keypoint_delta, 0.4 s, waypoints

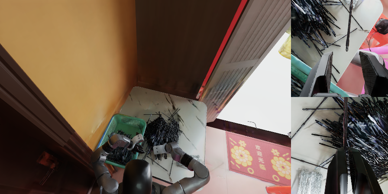R 125 937 318, -26 92 28, -16 -33 93, 4. L -3 916 306, 70 71 -7, 31 -39 -87, 33. Camera 1102, 1 77 64, 100 -1 0

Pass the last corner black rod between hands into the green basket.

R500500500499499504500501496 L544527514498487465505500471
